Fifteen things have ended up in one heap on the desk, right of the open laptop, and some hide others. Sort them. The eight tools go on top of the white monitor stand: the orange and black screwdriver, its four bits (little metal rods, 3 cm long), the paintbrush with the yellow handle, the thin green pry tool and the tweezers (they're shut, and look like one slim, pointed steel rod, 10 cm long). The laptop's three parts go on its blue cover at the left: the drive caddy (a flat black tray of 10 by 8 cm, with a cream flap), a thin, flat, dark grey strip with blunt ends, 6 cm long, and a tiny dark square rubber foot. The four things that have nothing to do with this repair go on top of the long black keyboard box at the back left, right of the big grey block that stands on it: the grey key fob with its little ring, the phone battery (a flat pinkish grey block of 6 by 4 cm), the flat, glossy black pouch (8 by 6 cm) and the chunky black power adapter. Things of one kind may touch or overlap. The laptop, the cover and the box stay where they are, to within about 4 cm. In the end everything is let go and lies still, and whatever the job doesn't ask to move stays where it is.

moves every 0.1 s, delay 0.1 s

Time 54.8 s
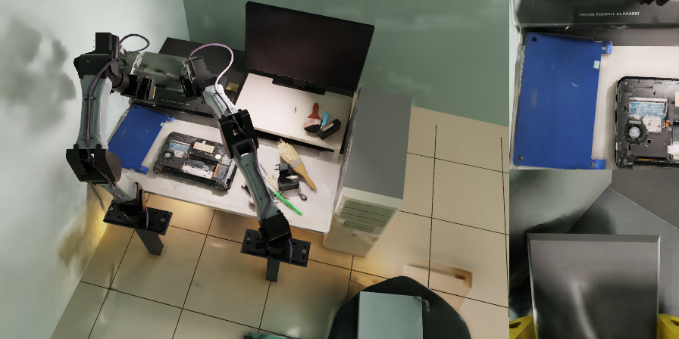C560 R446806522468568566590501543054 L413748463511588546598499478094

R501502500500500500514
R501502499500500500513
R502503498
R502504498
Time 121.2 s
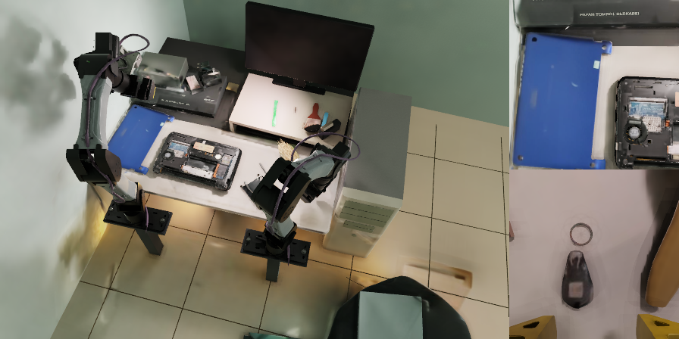C560 R547813411486598514568499573039 L413748463511588546598499478094

R494499496
R495498496
R495498497
R495498497
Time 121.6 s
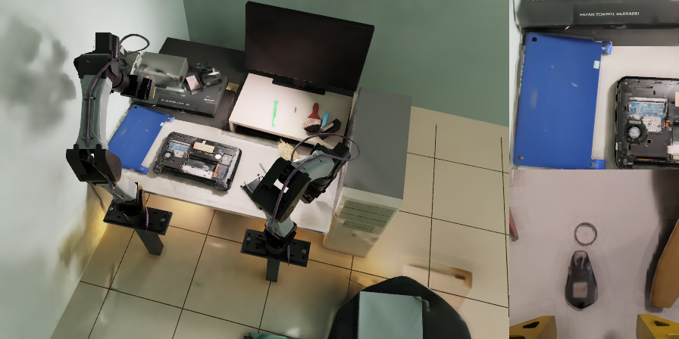C560 R546813410486598513568500573039 L413748463511588546598499478094

R496498497
R496498497
R496498497
R496498498
R496498498
R496498498
R495498498
R495501497
R495503497500502501500
R495505498
R496505500
R498505502
R498505502502503500500
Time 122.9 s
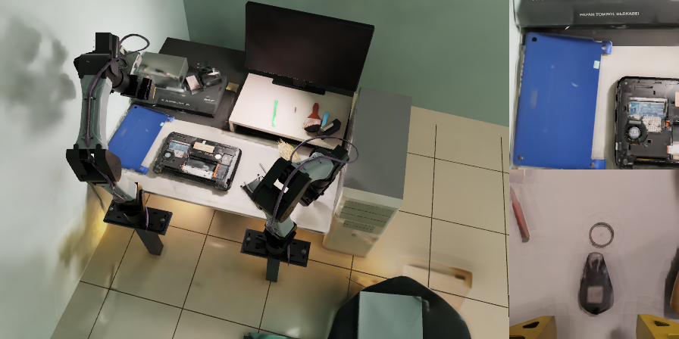C560 R545815409484598512569502573039 L413748463511588546598499478094

R499506502502503500500
R499507502501503500500
R498506503
R499507503
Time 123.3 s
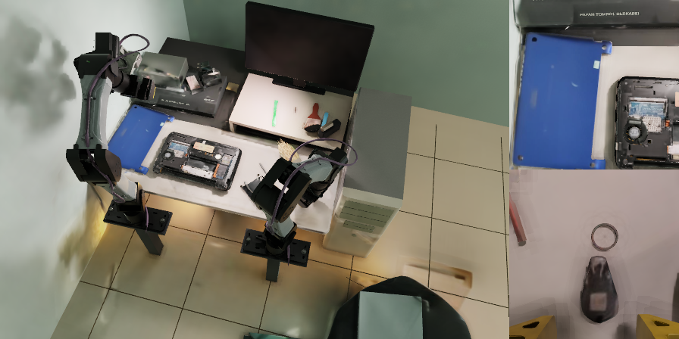C560 R545817408485598512569502572039 L413748463511588546598499478094

R499509502
R499509502
R498509502
R499509502
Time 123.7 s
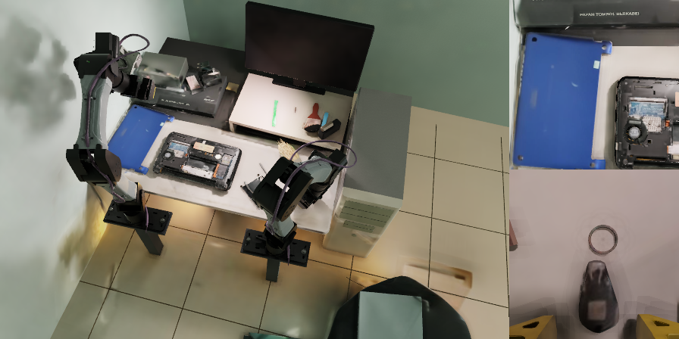C560 R545820408485598513570501571039 L413748463511588546598499478094

R499509502
R499510502
R500500500500500500500
R500500500
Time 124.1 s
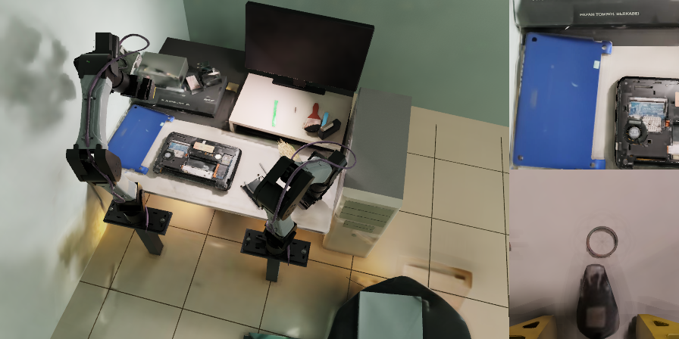C560 R545821408485598513570501571039 L413748463511588546598499478094

R500499500
hold
R500499502500500500462
R500499502501500500462
R500499501500500500482
R500499501500500500482
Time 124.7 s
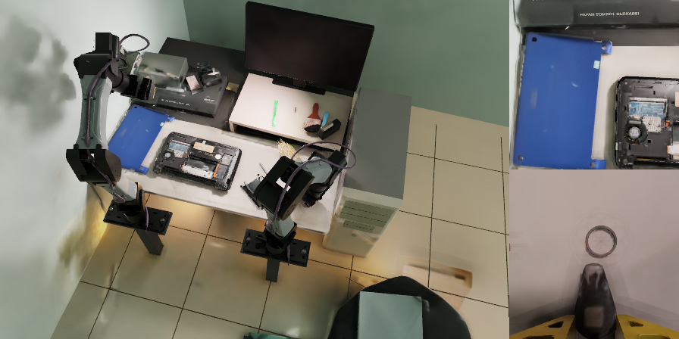C560 R545821408485598513570501571018 L413748463511588546598499478094

R500499501500500500482
R500492501
R500485501
R500472502
R501461504502501499490
R497454508504506499490
R491454508504511500490
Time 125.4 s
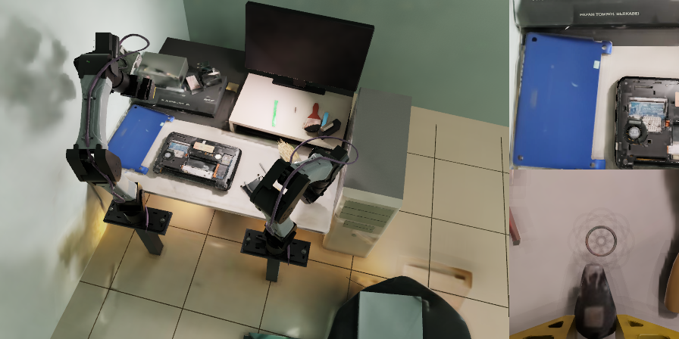C560 R546813410487598515571499571019 L413748463511588546598499478094

R484458511506517502490
R480461515508522504490
R482468516508523505490
R485472516508522505490
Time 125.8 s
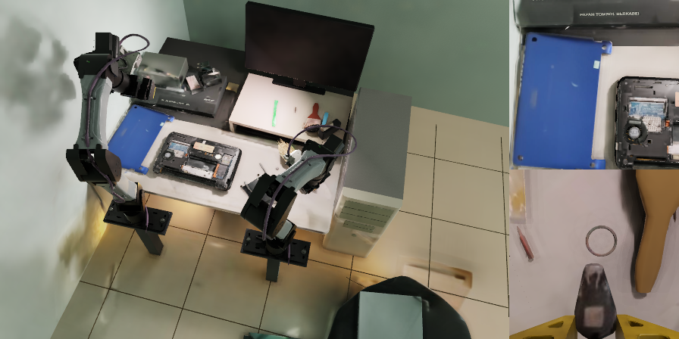C560 R543802413491597523579493561019 L413748463511588546598499478094

R491481513506516504490
R495487509505511503490
R498490507504507502490
R499491507504504501490
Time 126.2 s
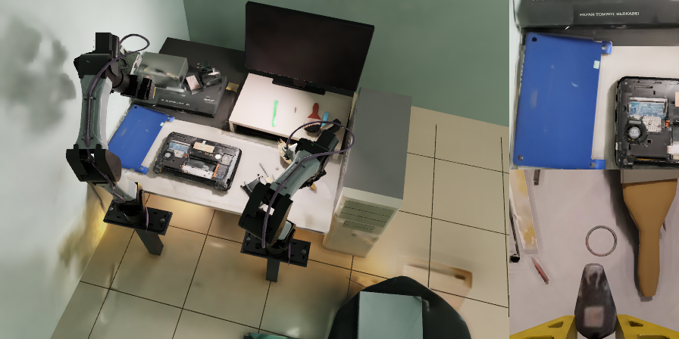C560 R540798415491596526587494549019 L413748463511588546598499478094

R499491507504502501490
R499491507504501500490
R499491507504501500490
R500491507504501500490
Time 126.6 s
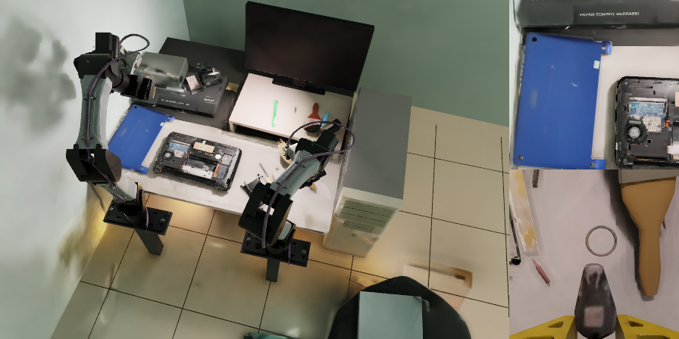C560 R540798415491596526588495547019 L413748463511588546598499478094

R500491507504501500490
R500491507504500500490
R500491507504500500490
R500491507504500500490
R500491507504500500490
R500491507504500500490
R500492506503500500490
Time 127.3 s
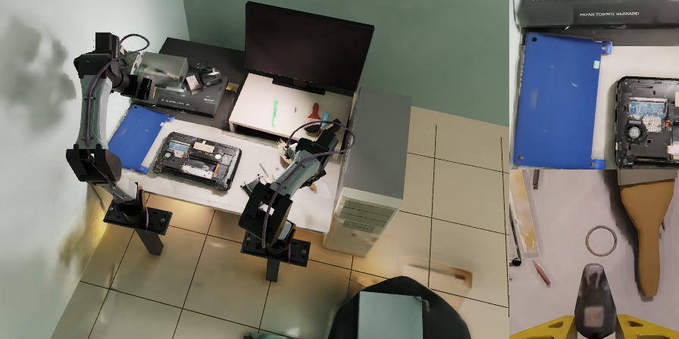C560 R540797415491596527588495547019 L413748463511588546598499478094

R500495504
R499497502
hold
hold
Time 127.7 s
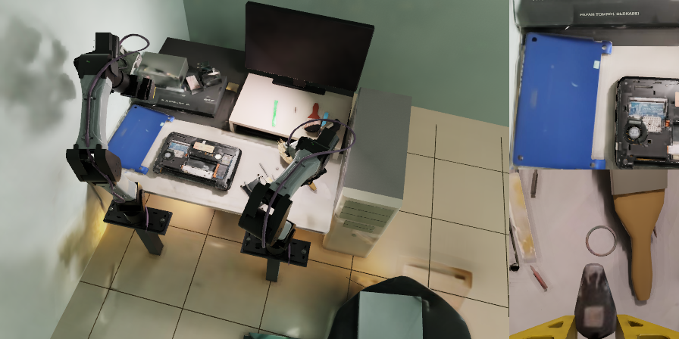C560 R540796416491595529588494547019 L413748463511588546598499478094

hold
hold
hold
hold
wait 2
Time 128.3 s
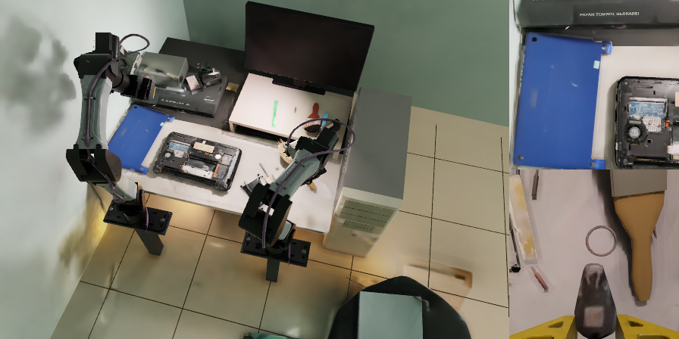C560 R539796416491595529588494547019 L413748463511588546598499478094

hold
R494500506501502500490
R488499511
R480499520502505500490
R478499527503508500490
R478499532504510499490
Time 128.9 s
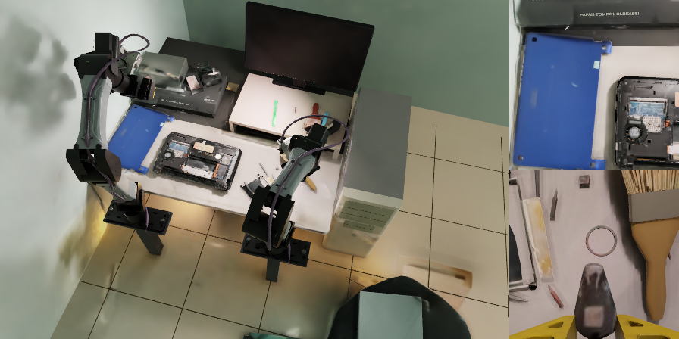C560 R533795420489595530588495548019 L413748463511588546598499478094

R480499534504513499490
R481500536504514499490
R481500538504514499490
R481499539505514498490
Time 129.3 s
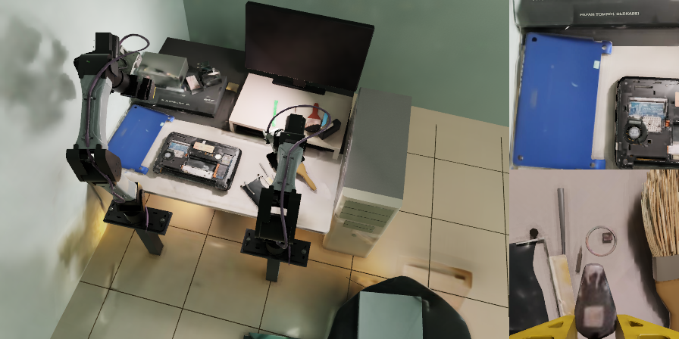C560 R522795428489594532590496544019 L413748463511588546598499478094

R480498541505514498490
R480498541506514498490
R480498541506514499490
R480499541506514499490
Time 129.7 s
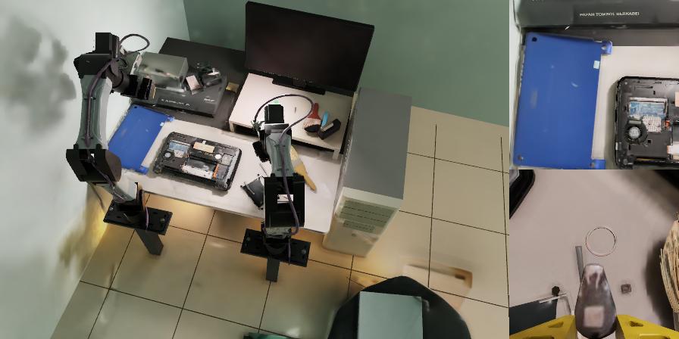C560 R512794438490593535592495538019 L413748463511588546598499478094

R479498542506514499490
R478498542507513499490
R478498542507513499490
R478499541507513499490
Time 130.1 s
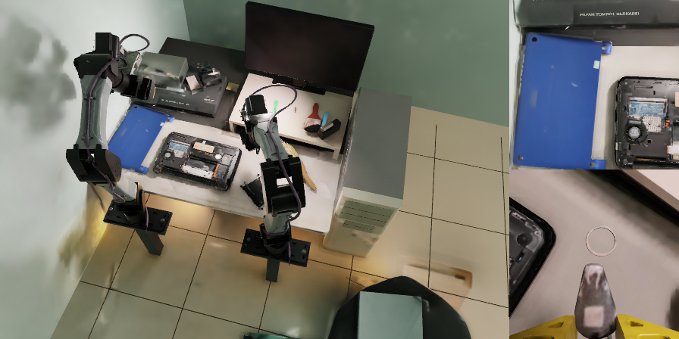C560 R502794449492592538595496530019 L413748463511588546598499478094

R478499542507512499490
R477500542507512499490
R477500542507512499490
R478501543507511499490
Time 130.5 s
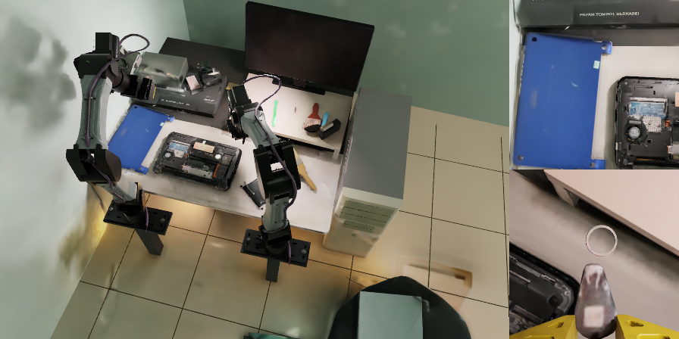C560 R493793458493591542597496524019 L413748463511588546598499478094

R479502543507511500490
R480504543507511499490
R480505543507511499490
R480506544507510499490
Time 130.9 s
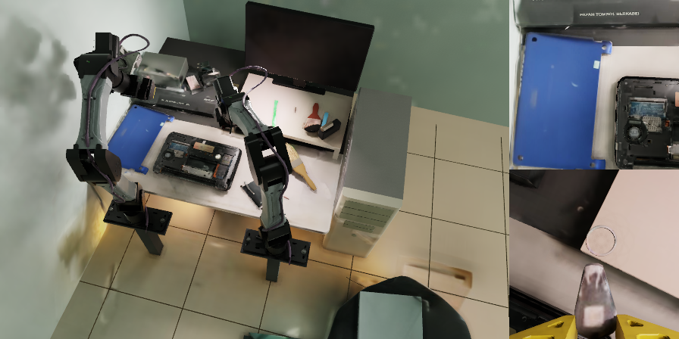C560 R484792469494589545599498517019 L413748463511588546598499478094

R481507545506510499490
R483509546506510499490
R483511545506509499490
R485514543505509498490
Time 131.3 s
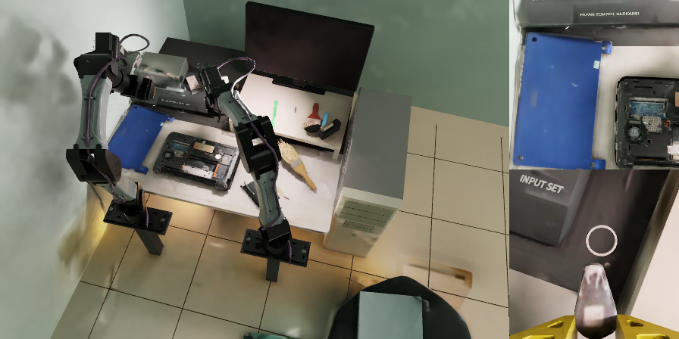C560 R473793483495586551600500510019 L413748463511588546598499478094

R486516542504509498490
R488518543504508498490
R490520542503508497490
R493525537502507497490
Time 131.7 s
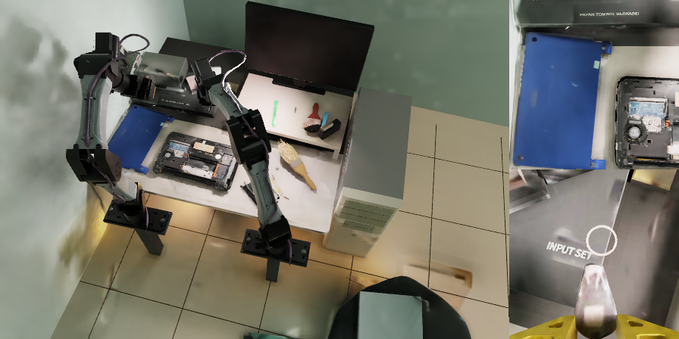C560 R466794496495584555600503505019 L413748463511588546598499478094

R495528532501506496490
R498529524500505495490
R500529519500505495490
R503527515500504495490
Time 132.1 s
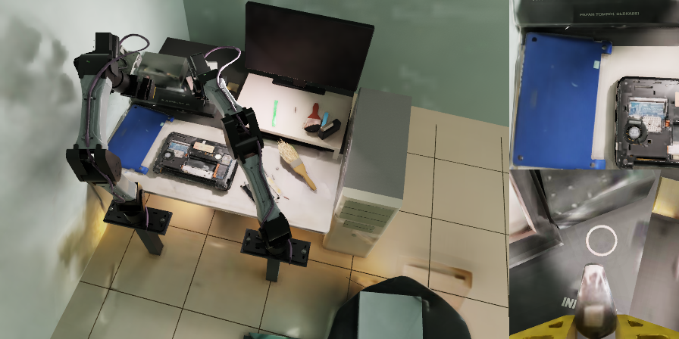C560 R462799506496583556600504501019 L413748463511588546598499478094

R504525513500504495490
R505523512501503495490
R505520511501503495490
R506521508501503495490
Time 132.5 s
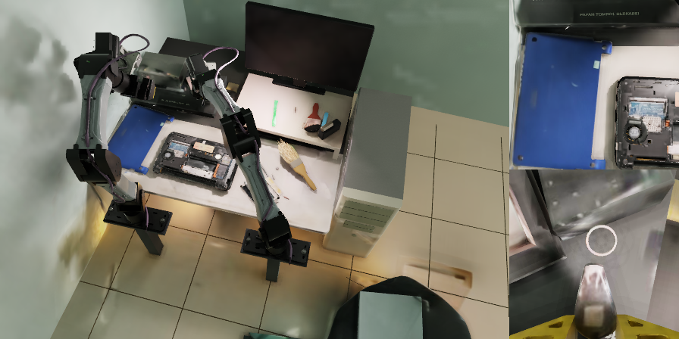C560 R460802508497583556600504501019 L413748463511588546598499478094

R506522509501503496490
R507524508501503496490
R506525508501503496490
R506524508501503496490
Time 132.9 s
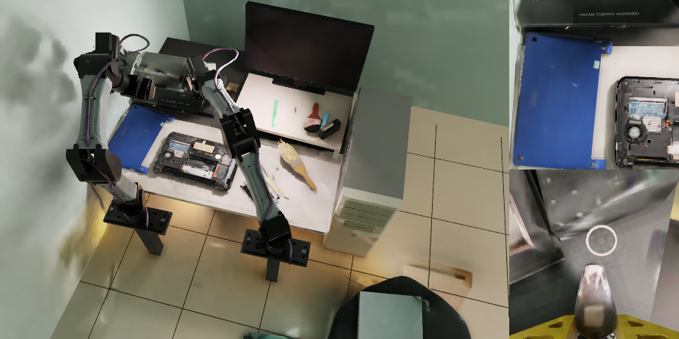C560 R460803509497583555600504501019 L413748463511588546598499478094

R507523507501503496490
R507521507501503496490
R507520506501503496490
R507520506501503496490
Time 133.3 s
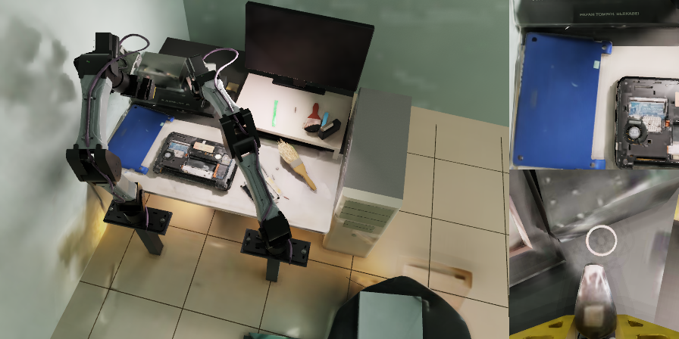C560 R460804509497583556600504501019 L413748463511588546598499478094

R507520506501503496490
R507520506501503495490
R508521506501503495490
R508521505501503495490
R507521505500503495490
R508521505500503495490
R508521505500503495490
R508520505500503495490
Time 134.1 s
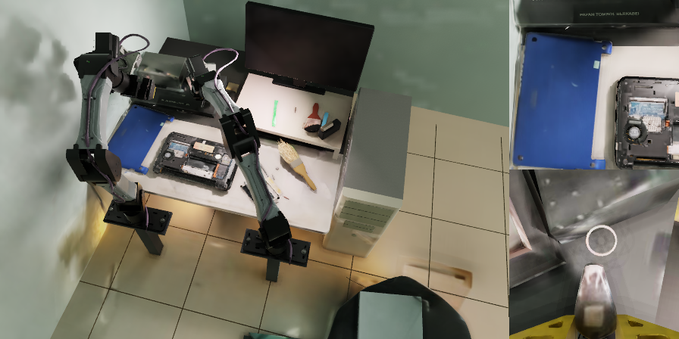C560 R460804509497583556600504500019 L413748463511588546598499478094

R507519505501503496490
R507519505501503496490
R507519505501503496490
R507519505500503495490
R508519505500503495490
R507518504500502496490
R506514504501502497490
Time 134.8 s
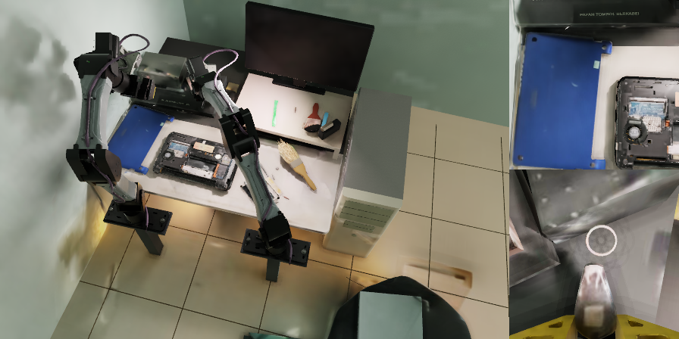C560 R460806510498583556600503500019 L413748463511588546598499478094

R506511504501502497490
R506510504501502497490
R506509504501502497490
R506509504501502497490
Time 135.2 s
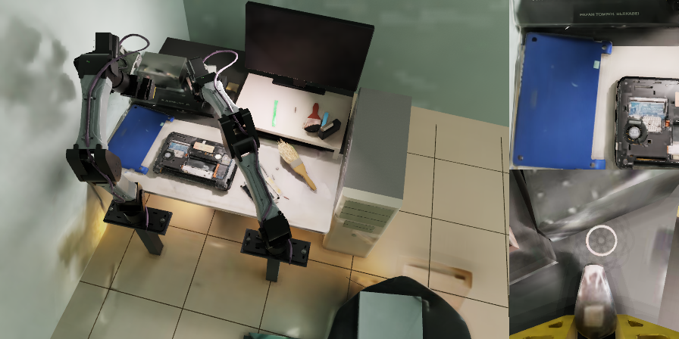C560 R460807510498583555600502500019 L413748463511588546598499478094

R506509504501502497490
R506512504501502497490
R505515503501501497490
R504515502500501498514
R503512501499501498514
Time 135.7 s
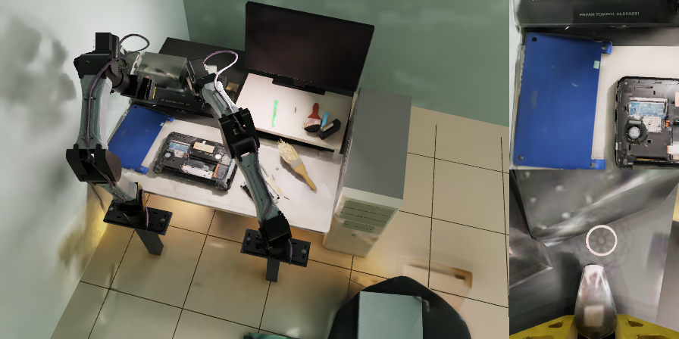C560 R461808510500582557600501499019 L413748463511588546598499478094

R502508502500500499512
R503508501
R503508501
R503508501
